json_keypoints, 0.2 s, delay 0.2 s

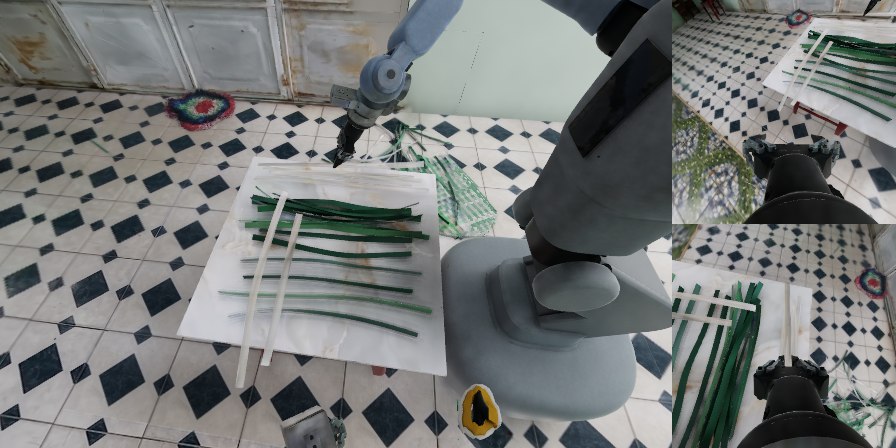R 538 -235 78, 35 -8 -93, 11 -99 12, 16. L 532 434 152, 39 -28 -87, -82 -53 -20, 103. Camera 448 457 722, 7 -59 -80, -99 -13 0
{"right": {"points": [496.3, -225.8, 189.6, 536.4, -216.9, 75.3, 540.2, -252.7, 79.7]}, "left": {"points": [484.4, 468.1, 256.8, 481.2, 401.5, 139.7, 582.3, 467.0, 164.1]}}

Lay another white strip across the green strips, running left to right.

{"right": {"points": [501.4, -152.7, 194.2, 538.6, -139.3, 80.5, 547.5, -157.1, 83.1]}, "left": {"points": [484.8, 468.5, 257.0, 481.2, 401.6, 139.9, 582.8, 467.3, 164.3]}}
